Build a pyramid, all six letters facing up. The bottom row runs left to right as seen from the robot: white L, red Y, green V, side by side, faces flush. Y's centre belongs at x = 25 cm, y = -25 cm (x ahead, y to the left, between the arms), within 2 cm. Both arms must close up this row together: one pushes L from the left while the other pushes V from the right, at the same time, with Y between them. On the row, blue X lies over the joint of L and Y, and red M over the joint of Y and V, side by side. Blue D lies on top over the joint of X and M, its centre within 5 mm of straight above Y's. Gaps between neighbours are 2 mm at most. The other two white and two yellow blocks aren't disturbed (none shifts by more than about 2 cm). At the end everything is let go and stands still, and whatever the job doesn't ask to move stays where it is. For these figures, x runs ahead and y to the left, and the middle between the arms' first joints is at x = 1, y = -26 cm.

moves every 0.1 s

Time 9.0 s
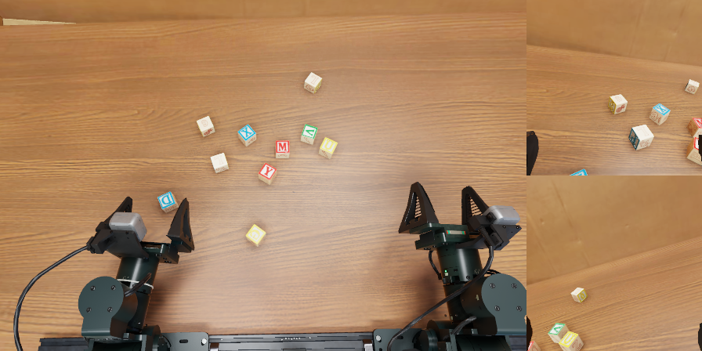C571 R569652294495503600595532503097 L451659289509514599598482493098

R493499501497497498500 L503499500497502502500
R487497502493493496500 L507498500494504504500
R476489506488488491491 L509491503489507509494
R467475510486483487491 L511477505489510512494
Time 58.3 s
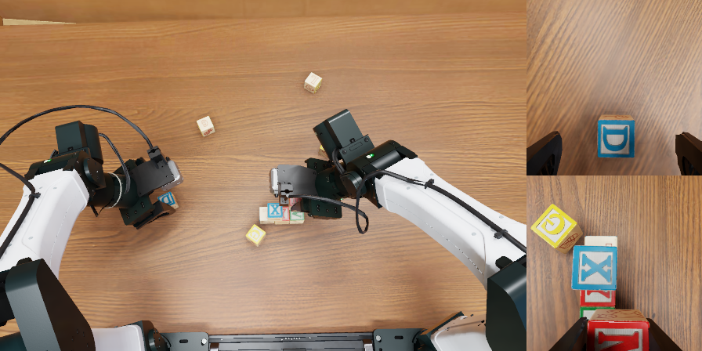C571 R510683294449586500497498600029 L448685299541589521546500411069

R498519490496502498490 L502502499502502497500
R501513493496501498490 L502498500502502497500
R502509495497501498490 L502497501502501497500
R502507496 L502496502502501497500
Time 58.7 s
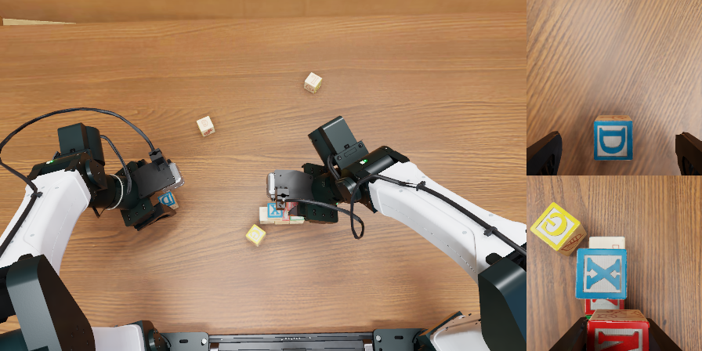C571 R509685293449586499498500600029 L448686298541589521545500411069

R502506496 L502496501502501497500
R502506496 L501497501502500497500
R503506497 L500498501
R502506497
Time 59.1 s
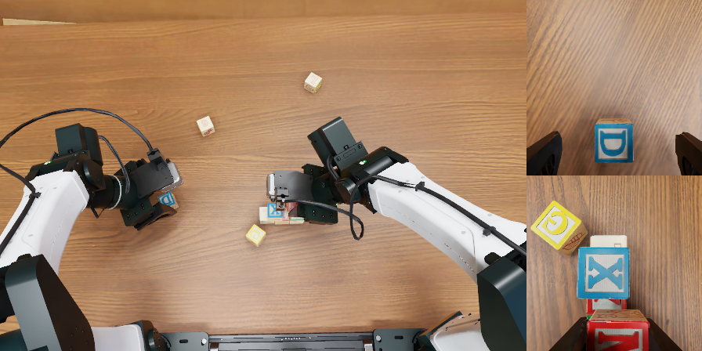C571 R509686293450586499499500600029 L449686298544587522545500411069

R502504498
R501502499
hold
hold
R499505498 L498504500
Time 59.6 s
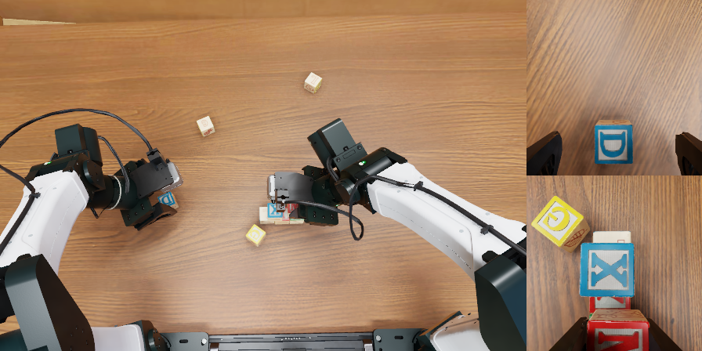C571 R509687292450587498499501600029 L449686299544587523545500411069

R498510496498500499490 L497508500
R497509495 L497516500
R497506497499500500490 L497522500
R497501498 L499525498
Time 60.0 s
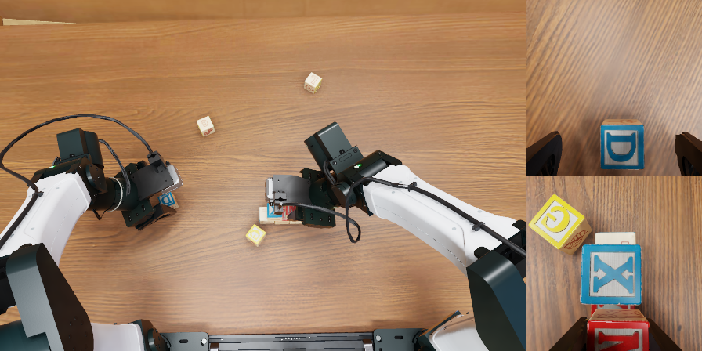C571 R508689292450587498499502600029 L448690299544587524545502411069

R498499498501500501490 L501523498
R498499498 L502518498
R499499497 L502514498
R500499497 L502509498
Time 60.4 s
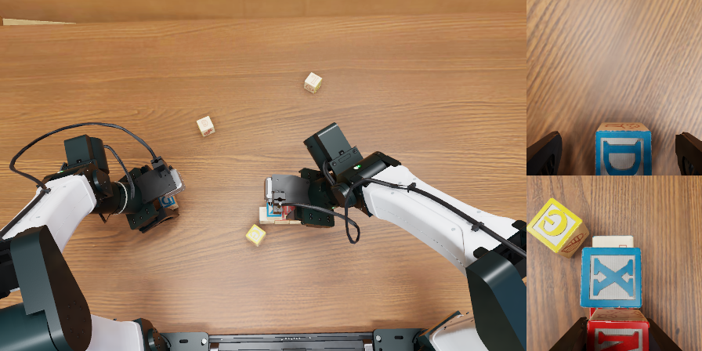C571 R508689292450586498499501600029 L448696299544587524545502411069

R500499497 L502505498
R500499497 L502503499
R500499497 L501503499
R500499497 L501503499
R501499498 L502503499
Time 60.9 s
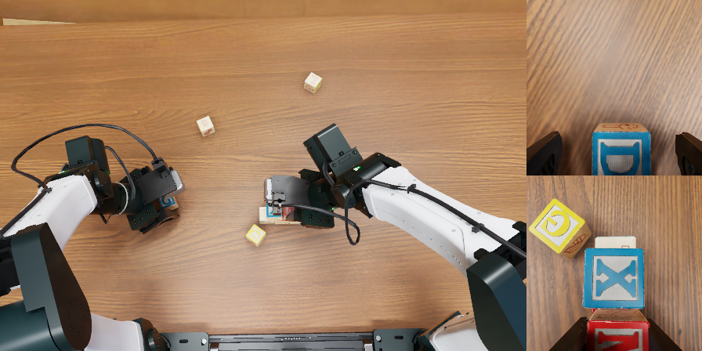C571 R508689291450586498499501600029 L448696299544587523545501411069

L501502499
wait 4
R499497502
R497495504501500500490
R497496504
R498498503501500500490
R498498503
R498498502
R498498502
R498498502
R498498502
R498498502
R499498503
R499498503
R498498503
R499498503
R499498503
R499498503
R499498503
R500497504
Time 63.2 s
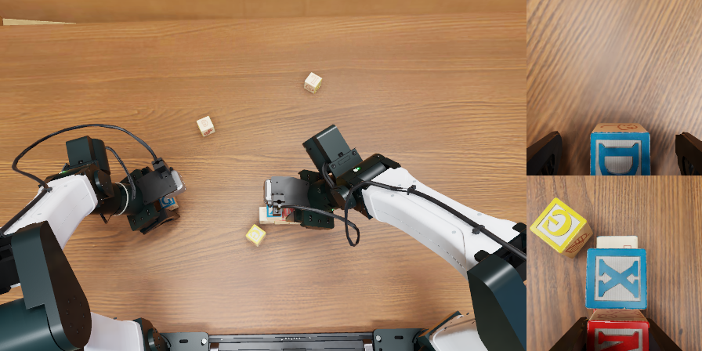C571 R508689291450587499499501600029 L448697299544587523545500411069

R501498505
R500498504
R500498503
R500499503
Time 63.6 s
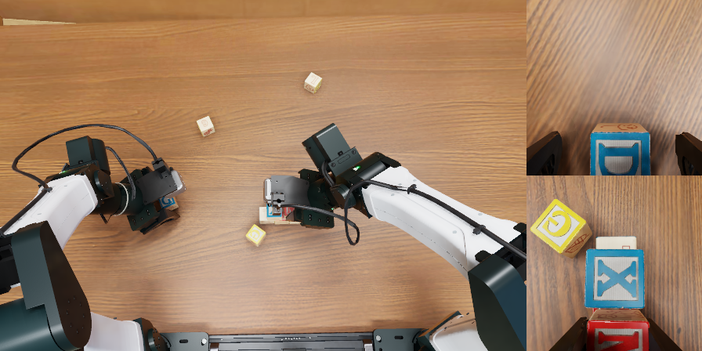C571 R508688292451587499499501600029 L448697299544587523545500411069

R500499503
R500500503
R500500502
R501500502
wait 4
R496501496499498500490
R493501494499496501490
R495500495
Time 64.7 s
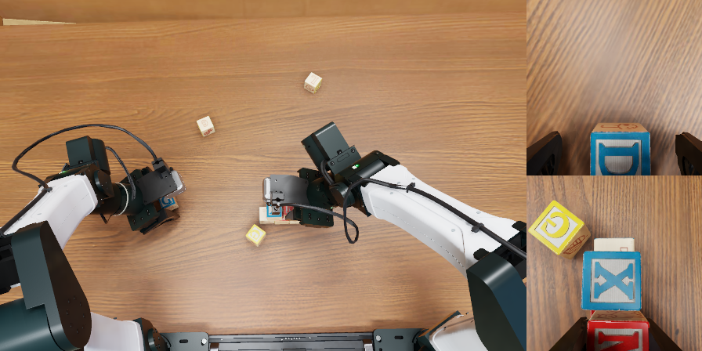C571 R508689292451587498498501600029 L448697299544587523545500411069

R496500495500498501490
R496500496
R496500496
R496500495
R496500495
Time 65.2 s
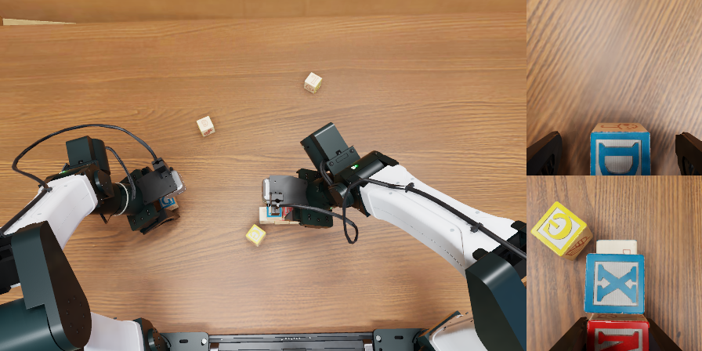C571 R507689291451587498497501600029 L448697299544587523545500411069

R497500496
R499500498
hold
hold
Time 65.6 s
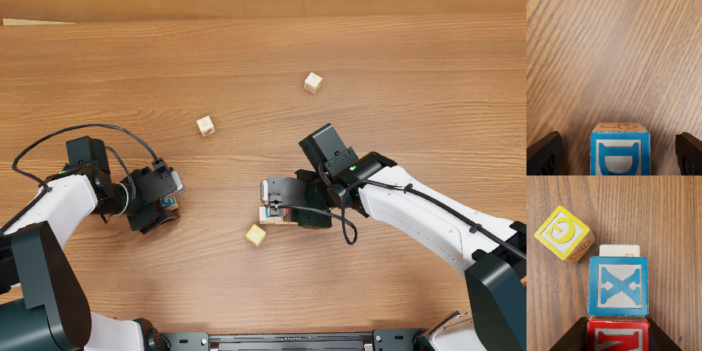C571 R506688291450587498496501600029 L448697299544587523545500411069

R501500498
R501501498
R501501498
R501501498
R501501498
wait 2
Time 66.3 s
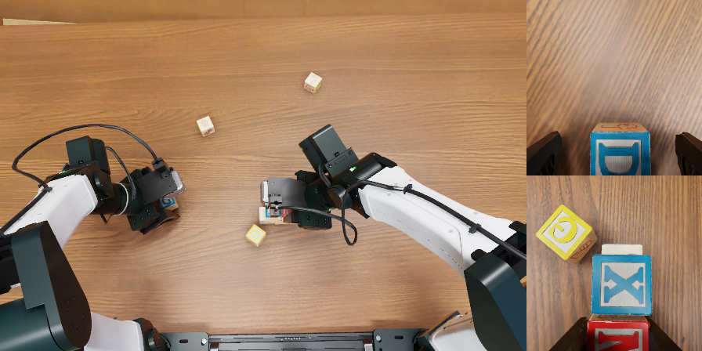C571 R507689291450587497496501600029 L448697299544587523545500411069

hold
hold
R500499500500501500536 L500500500500500501460
R500499500500501500536 L500500500500500501460
R500498501500501500521 L500500500500500501473
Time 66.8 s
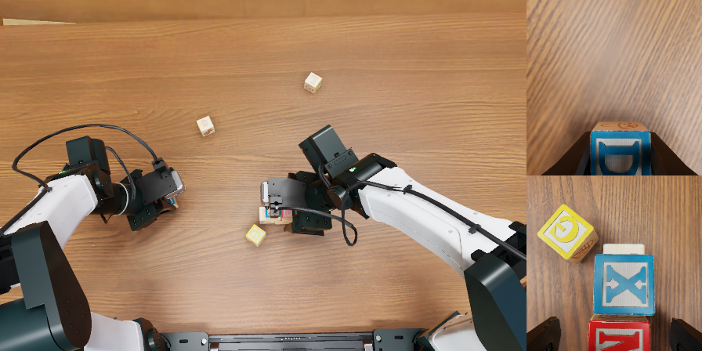C571 R507689290450587497496501600063 L447697299544587523545500411030

R500498501 L500500500500500500491
R504486505501501501500 L501499501500500500492
R508474509502502503500 L501499501500500500493
R518462510503502506500 L499485507503500501493
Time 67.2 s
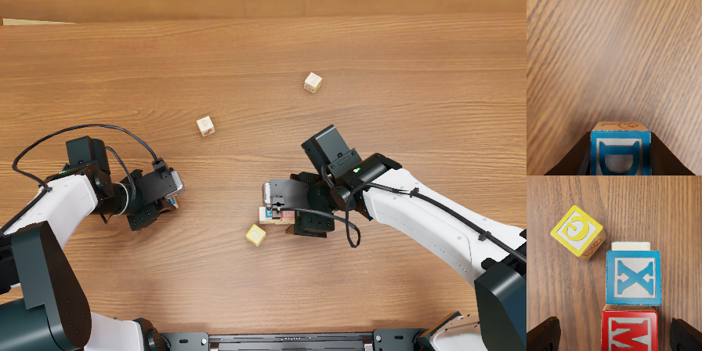C571 R508686289450586496497503600064 L447697299544587522545500411029

R525454511504501510500 L497470513507500502490
R539455508505500514500 L505454513508503502490
R549460501504498517500 L514442512509506502490
R550472497503496517500 L535444506507510502490
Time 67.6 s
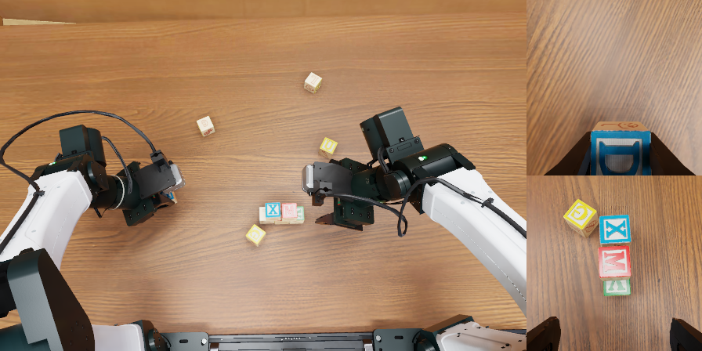C571 R523672291440580501504502600064 L451685299544587522541502409029

R545485494503494515500 L550449502506512502490
R530494496504492511500 L563458498504513500490
R520497498505491508500 L568464497503513499490
R509499499504492505500 L571475496501513499490
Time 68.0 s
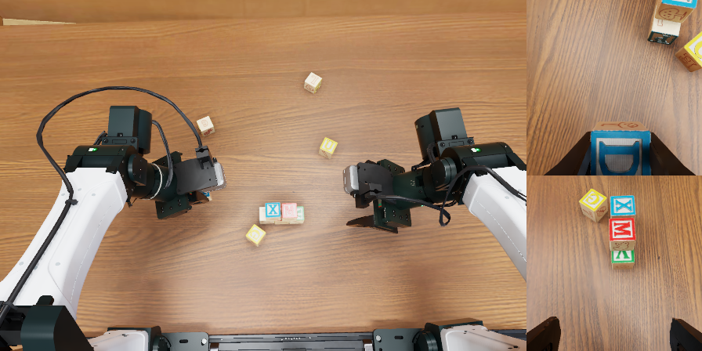C571 R533669289432574499500501600064 L472675297547587514522504403029

R505501501502495503500 L573482495499512499490
R502502502501497502500 L572487494499510499490
R503502503 L571492495499509499490
R503502503 L559498497500506499490
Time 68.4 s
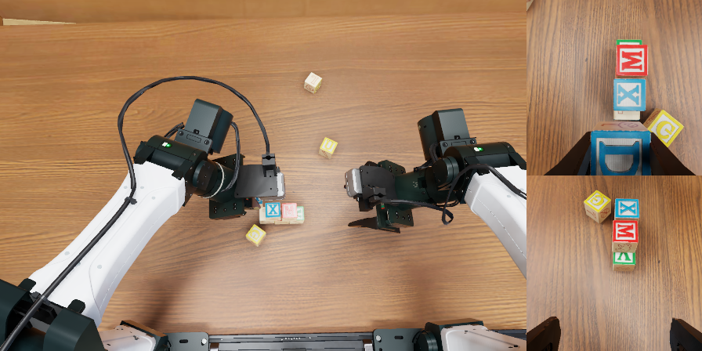C571 R534669289431572499496498600064 L497672293549587505505503400029

R504502503 L549501499500503499490
R503501502 L528511498499500500490
R501499503 L515518497498498500490
R500498503 L505517497498497500490
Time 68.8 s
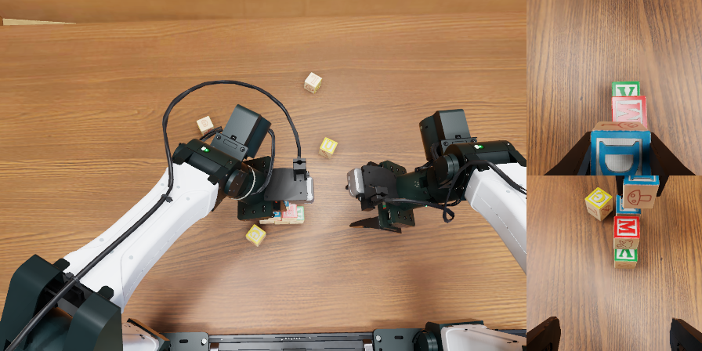C571 R534670289431572498496499600064 L506676293550587504503503400029

R500498503 L501517494496498501490
R500498502 L502511496
R500498501 L503506497
L502504497
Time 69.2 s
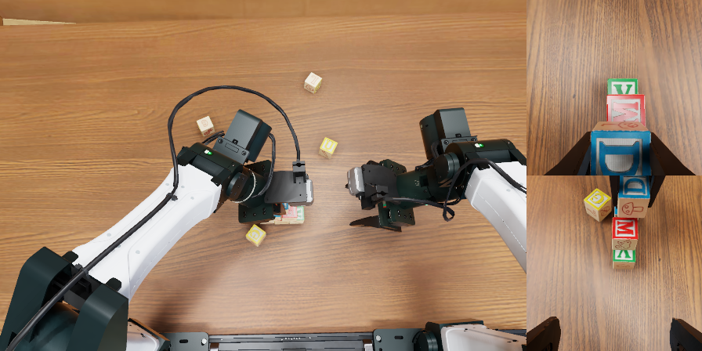C571 R534670290431572498496499600064 L506679293549587503505501400029

L502503497
L502503497
L502503497
L502503497
L501502498
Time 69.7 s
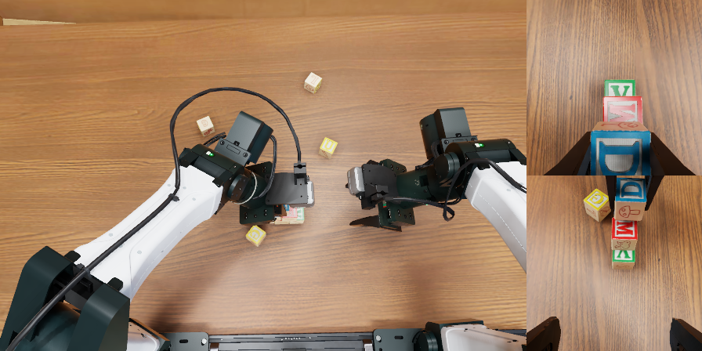C571 R534669290431572498496499600064 L506679292549587502504500400029

hold
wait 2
L501502499
L502504499
L502505498
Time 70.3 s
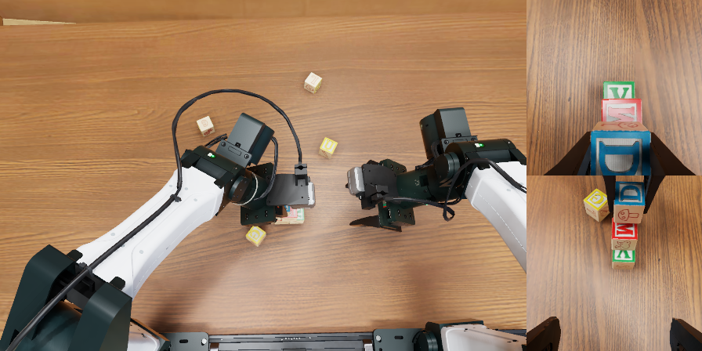C571 R534669290431572498496499600064 L507680292549587502504500400029

L501505499
L501503499501500500490
L500503500
L500501499
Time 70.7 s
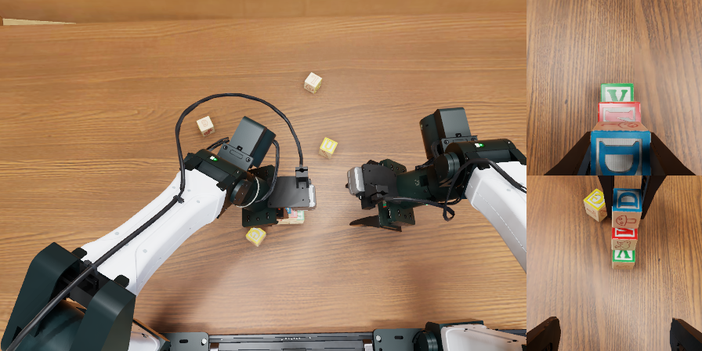C571 R534669290431572498496499600064 L507682291550587502504500400029

hold
hold
hold
L499499501500500500536
L499499501500500500536
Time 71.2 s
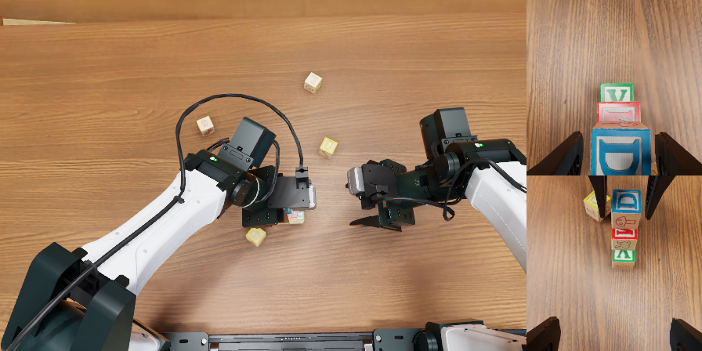C571 R534669290431572498496499600064 L507682291549587502504500400053

L500499501501500500520
L500498501
L496482506503499498500
L494465511505498495500
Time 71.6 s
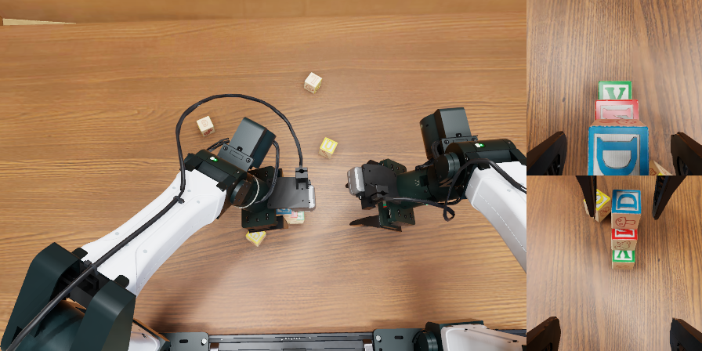C571 R534669290431572498496499600064 L506681290548587501504499400063

L479459507505499492500
L467456505506499489500
L452464499505501484500
L444474493504504481500
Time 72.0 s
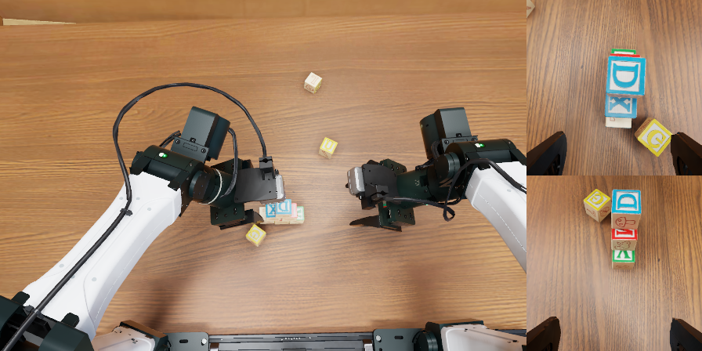C571 R534669290431572498496499600064 L492671291554584506511500401063

L448488490502506482500
L459494492503508482500
L476494494505509486500
L485496496506509489500
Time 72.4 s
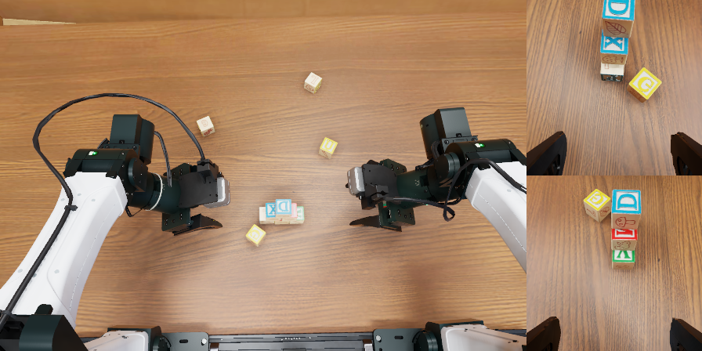C571 R534669290431572498496499600064 L477671289563577505511497401063

L495496498505508492500
L499497499503505494500
L502496500502503495500
L502496501501501496500
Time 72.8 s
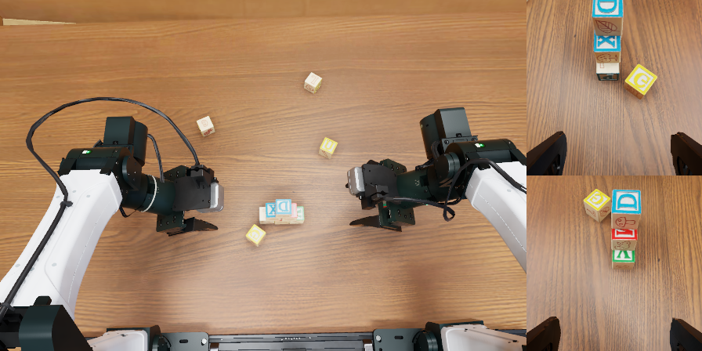C571 R534669290431572498496499600064 L476671288566575503504500400063

L501496501501500496500
L501496501500500496500
L501496501500500496500
L501497501
